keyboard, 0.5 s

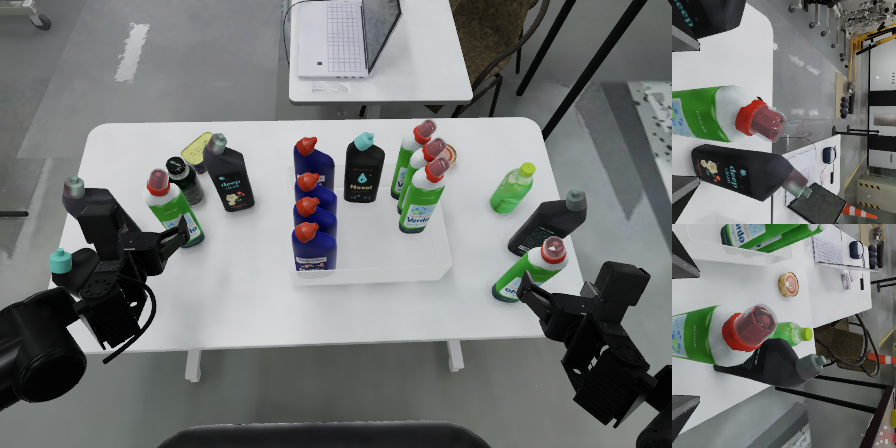R 383 645 242, 14 54 83, 98 0 -17, 93. L -310 648 354, -5 43 90, 100 -1 5, 97. Camera 851, 2 88 47, 100 -2 0

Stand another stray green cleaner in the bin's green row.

R> d8 f32 w47 x3 L> x1
